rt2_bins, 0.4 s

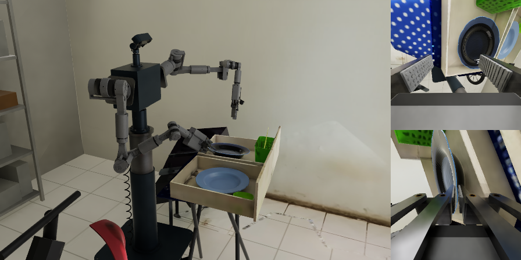R 412 -26 96, 44 66 -61, -34 -50 -79, 6. L 455 262 198, 5 -43 -90, 12 -89 44, 79. Camera 939 -1738 866, -32 88 -34, 94 34 0

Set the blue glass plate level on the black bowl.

0 128 128 122 88 155 125 204 128 128 128 128 128 128 1
